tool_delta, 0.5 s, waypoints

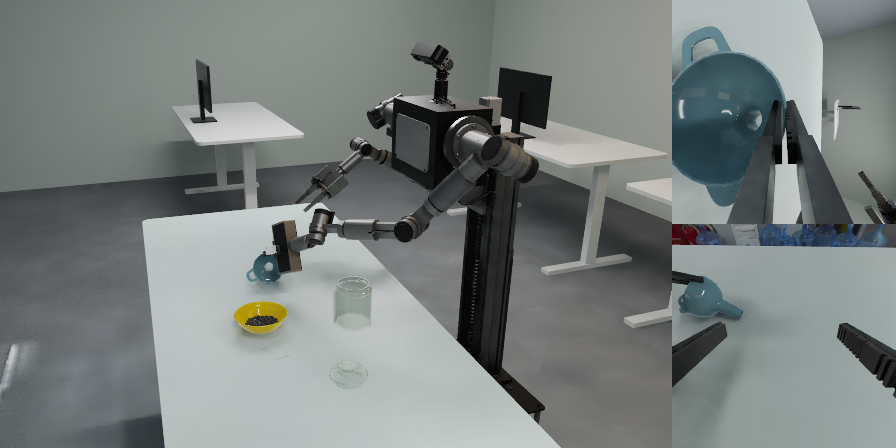R -121 715 2163, -75 60 -28, -35 1 94, 92. L -230 804 1919, -56 44 70, -15 -89 44, 3. Camera 902, 0 34 94, 100 0 0

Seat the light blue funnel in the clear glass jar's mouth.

R501498500500500500500 L504523489500500500497
